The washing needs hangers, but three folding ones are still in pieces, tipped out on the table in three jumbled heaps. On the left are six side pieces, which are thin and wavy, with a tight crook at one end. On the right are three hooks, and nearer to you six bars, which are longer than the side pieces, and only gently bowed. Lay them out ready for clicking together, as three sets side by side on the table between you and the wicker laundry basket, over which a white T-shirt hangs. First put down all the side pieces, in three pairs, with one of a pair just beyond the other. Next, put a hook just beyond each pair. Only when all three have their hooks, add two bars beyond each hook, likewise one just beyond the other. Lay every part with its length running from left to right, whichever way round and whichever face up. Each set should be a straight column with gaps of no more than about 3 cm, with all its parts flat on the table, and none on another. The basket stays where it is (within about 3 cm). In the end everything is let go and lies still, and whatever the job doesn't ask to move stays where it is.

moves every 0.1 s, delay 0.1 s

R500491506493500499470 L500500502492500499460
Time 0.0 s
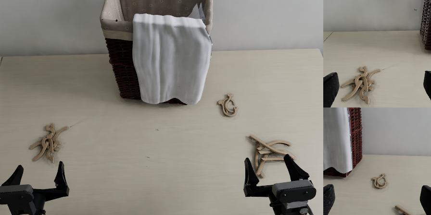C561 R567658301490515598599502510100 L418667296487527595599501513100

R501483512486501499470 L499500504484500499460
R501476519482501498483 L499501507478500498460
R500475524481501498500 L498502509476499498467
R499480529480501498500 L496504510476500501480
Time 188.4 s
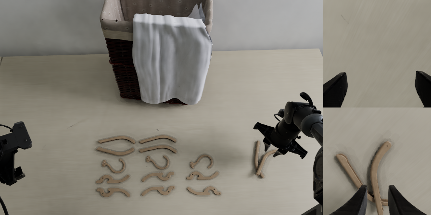C561 R591701320505599488572488432023 L392685302497600503556505417079

R499526501513505503500
R499533503508502502500
R498529503504500501500
R498522502
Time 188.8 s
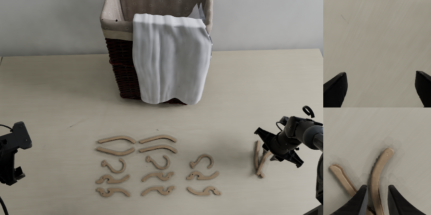C561 R591710320502600500569498428023 L392685302497600503556505417079

R498513501
R498508500
R497505499
R497503498
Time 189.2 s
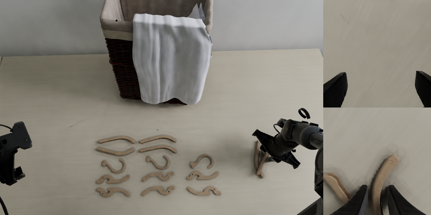C561 R591713321502600500569499428023 L392685302497600503556505417079

R497503498
R497503498
R497503498501501501488
R497502498501501501488
R498502497500500500494
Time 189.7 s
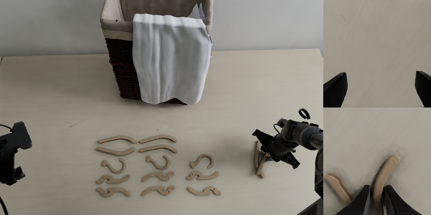C561 R591713321502600501569500427015 L392685302497600503556505417079

R498502498
R498502498500500500487
R498501498500500500487
R498489498500500500488
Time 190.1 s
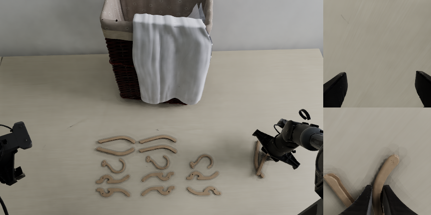C561 R591713321502600502569500427012 L392685302497600503556505417079

R498476498499500500488
R499465498499500501488
R499459500
R500469503
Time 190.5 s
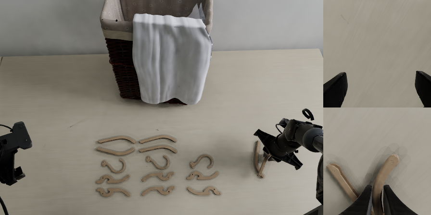C561 R591707319502600501568499427012 L392685302497600503556505417079

R500480504
R501489504
R501491505
R501491506
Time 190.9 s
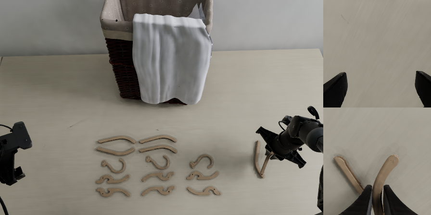C561 R590703319501600500568499427012 L392685302497600503556505417079

R501491506
R501493505
R500496503
R500498501
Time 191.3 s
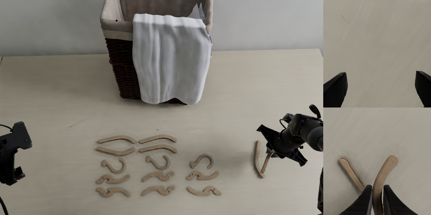C561 R591701320501600501569500427012 L392685302497600503556505417079

hold
hold
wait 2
R487500503500506500490
R473501505500511500490
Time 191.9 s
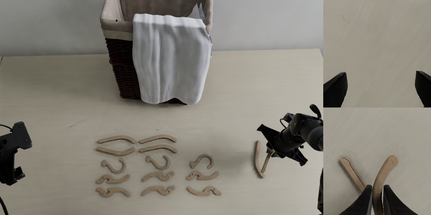C561 R590701320501600502569500427012 L392685302497600503556505417079

R463501506500516500490
R461501505500518500490
R461502504500519500490
R462502504500519500490
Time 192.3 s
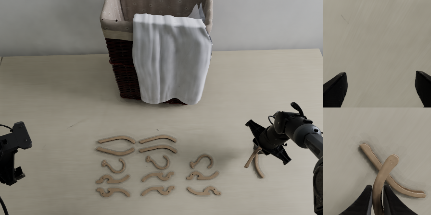C561 R579701323501600502557501418012 L392685302497600503556505417079

R462502504500519500490
R463503506500519500490
R463504506499519500490
R463504505498518499490
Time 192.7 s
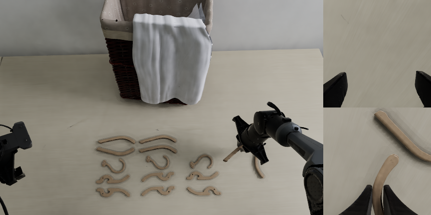C561 R564701325500600503536503407012 L392685302497600503556505417079

R462505505498518499490
R463505505498518499490
R464507504498518499490
R465509504498518499490
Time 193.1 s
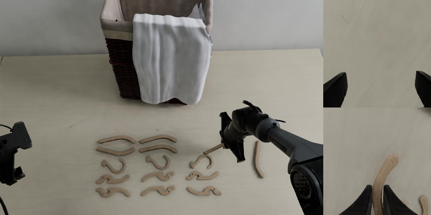C561 R552701327500600502520502402012 L392685302497600503556505417079

R477508502499513499490
R482512501499510499490
R485515501499508498490
R486517503499508498490
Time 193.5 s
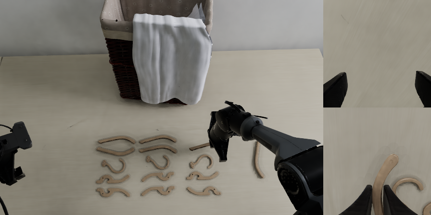C561 R543703327500600501506501400012 L392685302497600503556505417079

R489513504500506499490
R495513504501503499490
R499514503
R500514502
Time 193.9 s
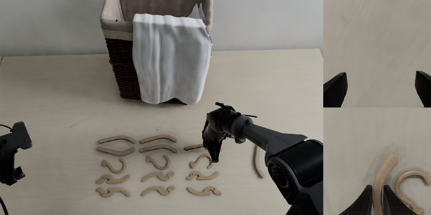C561 R540707328501600500500500400012 L392685302497600503556505417079

R501514501
R502515499
R503514498
R503513497
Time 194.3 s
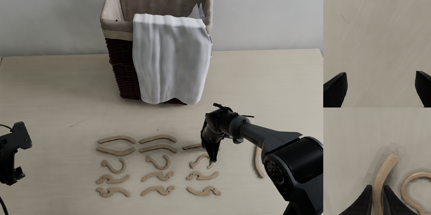C561 R539710329500600501499501400012 L392685302497600503556505417079

R504512497
R504510496
R504509496
R504508496
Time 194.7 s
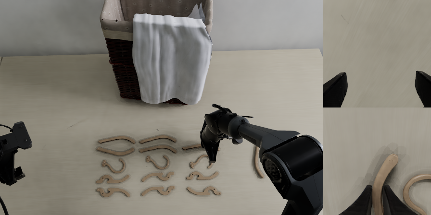C561 R539711329500600501499501400012 L392685302497600503556505417079

R504508496
R504507496499500498514
R504506496499500498507
R503505497
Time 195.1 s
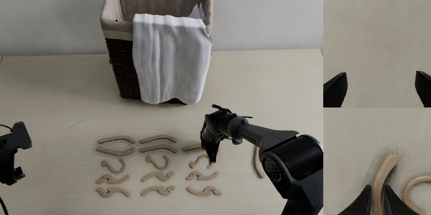C561 R539711329501600501499501400018 L392685302497600503556505417079

R502503498
hold
hold
hold
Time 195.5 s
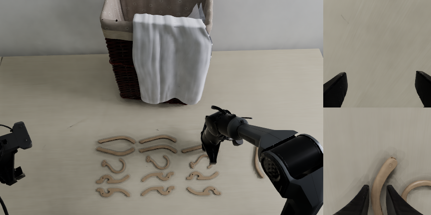C561 R540712328502600500499500400019 L392685302497600503556505417079

hold
R500486499
R501471499
R508463497500493500500
R514460497500486500500
R520470496500480500515
R524479495500477500515
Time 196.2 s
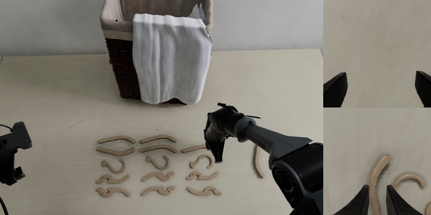C561 R542703327502600501508501400022 L392685302497600503556505417079

R526488493500476500508
R527494490499475500500
R527496490499475500500
R526497492500475500500
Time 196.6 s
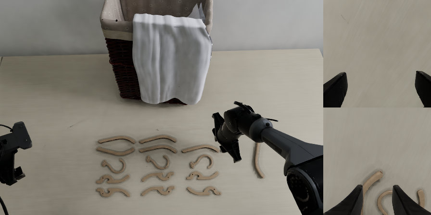C561 R550700325503600501534500406033 L392685302497600503556505417079

R526497493501476500500
R525497494501476500500
R525497495501476501500
R525497495501475501500
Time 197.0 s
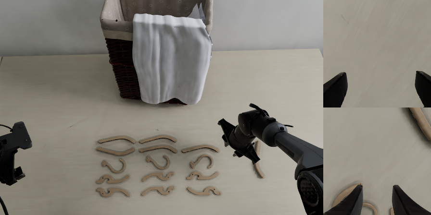C561 R559700322503600500558498419033 L392685302497600503556505417079

R525497495502475501500
R525497495502475501500
R524496495502475501500
R524496496502476501500
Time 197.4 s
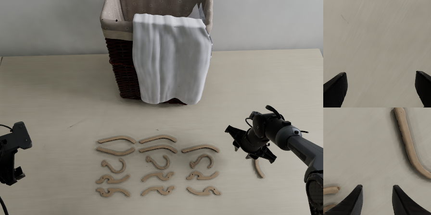C561 R567700319503600500579498438033 L392685302497600503556505417079

R523497496501477501500
R520497497501480501500
R516497498502484501500
R510497499502490501500
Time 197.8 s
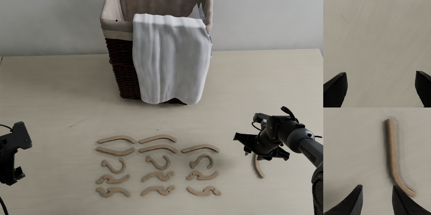C561 R575700317502600500592498460033 L392685302497600503556505417079

R508497500502492501500
R507496500502493501500
R508496500502492501500
R508496500502492501500
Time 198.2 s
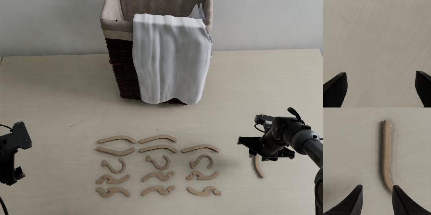C561 R578700316502600500595498470033 L392685302497600503556505417079

R508497500502492501500
R508497500502493501500
R505497501502496501500
R502497502
